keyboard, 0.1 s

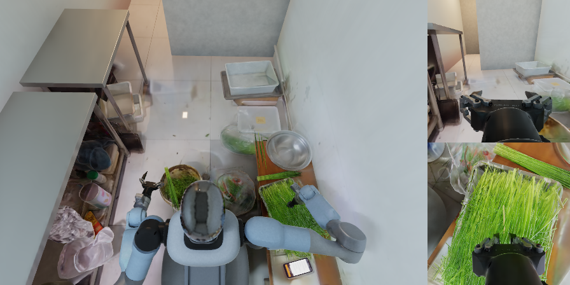R 521 1434 365, -4 100 5, 83 0 56, 23. L -333 1257 514, 15 27 95, 99 1 -16, 104. Camera 1841, 2 86 50, 100 -2 0

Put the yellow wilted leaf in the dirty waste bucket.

R> f1 x5
